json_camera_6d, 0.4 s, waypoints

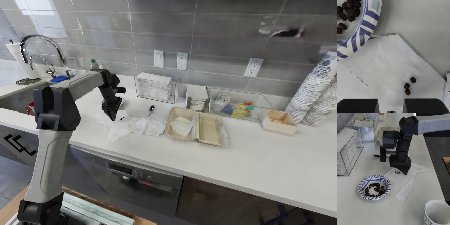R -316 37 689, -1 71 71, 99 10 -9, 4. Camera 482, 3 -80 -61
{"arm": {"position": [-0.316, 0.037, 0.689], "rotation": [0.139, -0.699, 0.701, 0.990, 0.103, -0.094], "gripper": 0.004}}

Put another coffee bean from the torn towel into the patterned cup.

{"arm": {"position": [-0.316, 0.018, 0.673], "rotation": [0.140, -0.738, 0.660, 0.990, 0.106, -0.091], "gripper": 0.000}}
